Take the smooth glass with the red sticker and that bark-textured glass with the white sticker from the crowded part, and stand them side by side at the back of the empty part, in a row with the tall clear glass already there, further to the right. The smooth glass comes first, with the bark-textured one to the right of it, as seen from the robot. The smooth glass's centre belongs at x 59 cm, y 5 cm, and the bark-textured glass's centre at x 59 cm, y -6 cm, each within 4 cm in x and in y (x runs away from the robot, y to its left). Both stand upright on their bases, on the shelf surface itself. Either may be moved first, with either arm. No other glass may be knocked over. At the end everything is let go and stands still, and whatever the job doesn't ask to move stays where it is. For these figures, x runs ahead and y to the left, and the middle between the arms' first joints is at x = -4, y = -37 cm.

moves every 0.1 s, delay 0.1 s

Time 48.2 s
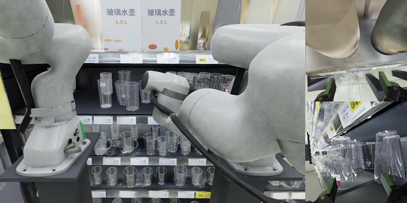C521 R569569448581533548447506585088e560527306 L374496441500587549600499502088e442463313

hold
hold
hold
hold
hold
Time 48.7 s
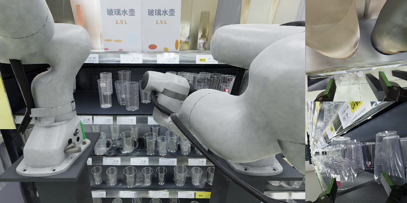C521 R570569448581533549447506585088e560527306 L374496441500587549600499502088e442463313

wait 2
R513498499500503500491
R525497499501505500491
R531496499501505500492e483475500
R527497499500505500500e477467500
R526496498501506501500
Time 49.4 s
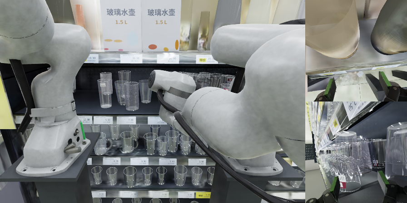C521 R581567447585532543453506588078e558524306 L374496441500587549600499502088e442463313

R524493502502506500500
R513495502e487487503
R511497501501502500500e483481504
R513496501502503500500
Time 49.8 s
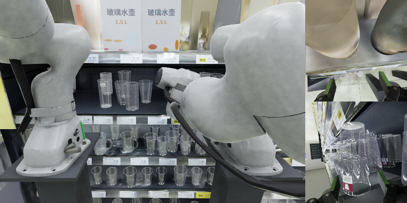C521 R588565447587531538459504591078e551518307 L374496441500587549600499502088e442463313

R512494504502503500500
R507495504502501499500e487494506
R506497502501501499500e486489506
R508496503501502500500
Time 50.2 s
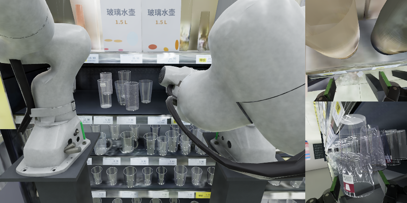C521 R592563449588529537461502592078e547515308 L374496441500587549600499502088e442463313

R505497504
R506495504501502499500
R509494503502502499500e488496506
R506496502e489494506
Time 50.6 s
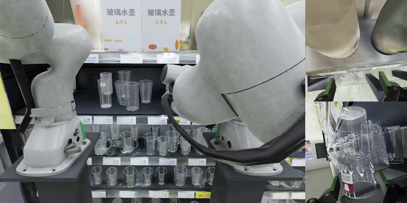C521 R596560450590528534464500593078e542513310 L374496441500587549600499502088e442463313

hold
R498501500
hold
hold
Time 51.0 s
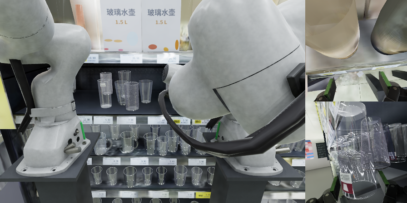C521 R596560450590528534464500593078e540512311 L374496441500587549600499502088e442463313

hold
R500501500500500500460
R500501500500500500460
R500501500500500500460
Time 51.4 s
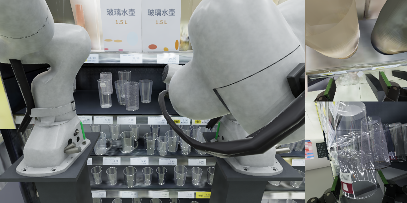C521 R596560450590528534464500593066e540512311 L374496441500587549600499502088e442463313

R500500500500500500460
R500500500500500500460
R500500500500500500460
hold
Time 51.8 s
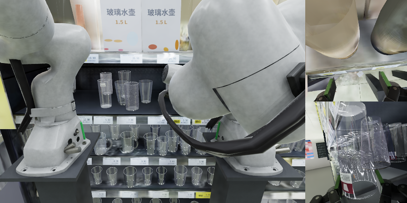C521 R596560450590528534464500593066e540512311 L374496441500587549600499502088e442463313

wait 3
R500498500
R500496500
R495492503500499499490
R490487506501498498490e501497499
R480485507501494498490e509494494
R473486506501492499490
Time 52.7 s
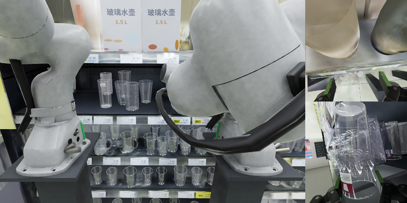C521 R592557453589526538461500592066e542511310 L374496441500587549600499502088e442463313

R469491503500490500490
R469494501500490500490
R471497502500490500490
R472497503500491500490e513491494
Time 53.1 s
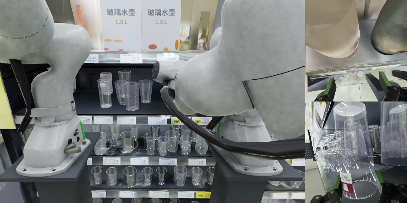C521 R580555454583527549449500586066e549509307 L374496441500587549600499502088e442463313

R473497504500491500490e509490496
R474498504499492500490
R473497504500491500490
R472496504501490500490
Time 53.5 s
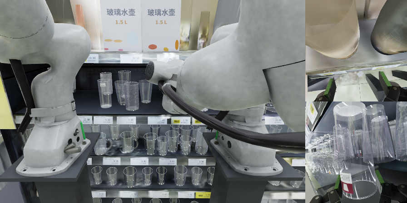C521 R568556455575528559438500578066e554506305 L374496441500587549600499502088e442463313

R469496504501489500490
R467496505500489499490
R479497504500493499490e501497500
R479497503500493500490e501495500
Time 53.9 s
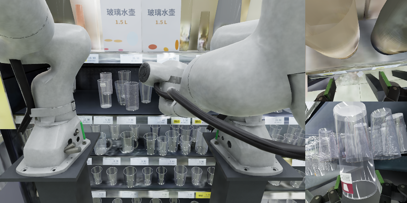C521 R555555456565528570427500568066e558507304 L374496441500587549600499502088e442463313

R472497504501490500490
R476497502501492500490
R478497501501493499490
R471497502501490499490
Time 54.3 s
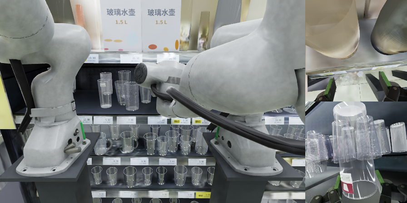C521 R544555457556528578419500558066e560506304 L374496441500587549600499502088e442463313

R475497501500492499490e502497499
R478496500500493499490e503496499
R472496501500490500490
R475498500501492500490
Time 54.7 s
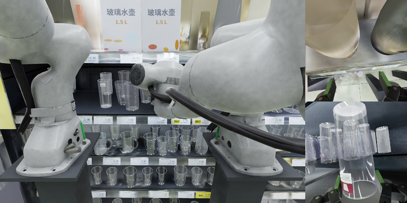C521 R531555458544529585411500546066e560506303 L374496441500587549600499502088e442463313

R478497498501493499490
R471497499501490499490
R475498499501491500490
R478497498501493500490e501497500
